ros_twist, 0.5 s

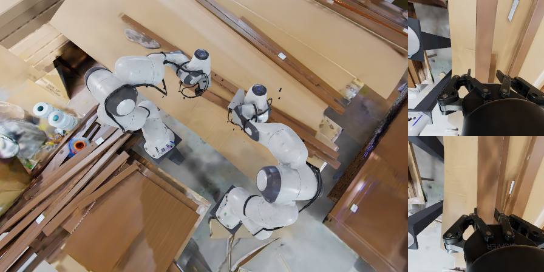R 441 8 491, -1 1 -100, 98 18 0, 49. L 388 311 524, 0 -2 -100, 99 16 0, 76. Camera -43 -77 1602, 19 16 -97, 66 -75 0

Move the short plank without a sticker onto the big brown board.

right_twist: {linear: {x: 0.030, y: -0.047, z: 0.003}, angular: {x: 0.01, y: 0.00, z: 0.20}}
right_gripper: {position: 0.009}
left_twist: {linear: {x: 0.060, y: -0.080, z: 0.046}, angular: {x: 0.00, y: 0.00, z: 0.00}}
left_gripper: {position: 0.076}
